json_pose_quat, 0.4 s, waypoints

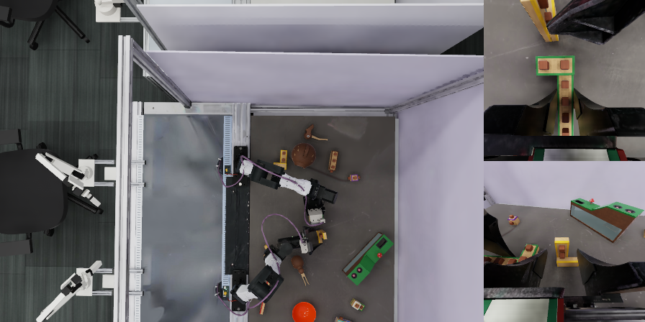R 373 -24 87, 98 18 -1, 18 -98 0, 65. L 346 107 46, 7 -68 -72, -99 -11 1, 31. Camera 56 289 2009, -3 2 -100, 100 1 -3
{"right": {"position": [0.373, -0.024, 0.087], "rotation": [0.065, -0.706, -0.066, -0.702], "gripper": 0.065}, "left": {"position": [0.346, 0.107, 0.046], "rotation": [0.249, 0.694, -0.617, 0.275], "gripper": 0.031}}

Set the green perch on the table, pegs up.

{"right": {"position": [0.374, -0.024, 0.088], "rotation": [0.065, -0.705, -0.070, -0.703]}, "left": {"position": [0.346, 0.107, 0.025], "rotation": [0.253, 0.697, -0.612, 0.276], "gripper": 0.000}}
